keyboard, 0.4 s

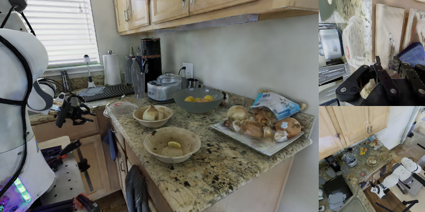R -406 402 885, 76 50 41, -44 86 -24, 34. Camera 402, -1 36 93, 100 4 0

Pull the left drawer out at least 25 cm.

> d28 f65 w20 i4 l7
